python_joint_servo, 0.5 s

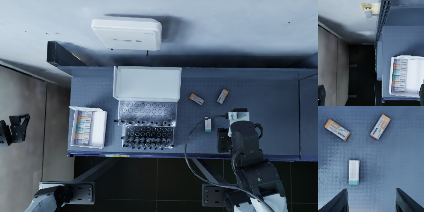R joints 14 62 50 -51 5 9, 254 -262 142, 45 2 -89, 6 -100 1, 49. L joints 12 77 97 -83 5 11, 276 355 301, 46 1 -89, 1 -100 0, 98. Camera 266 -53 900, 8 2 -100, 1 -100 -2
right.servo_j([0.252, 1.090, 0.878, -0.896, 0.093, 0.164])
right.gripper.move(0.049)
left.servo_j([0.214, 1.340, 1.701, -1.453, 0.090, 0.184])
left.gripper.move(0.098)

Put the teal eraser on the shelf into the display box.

right.servo_j([0.478, 1.206, 0.587, -0.529, 0.210, 0.421])
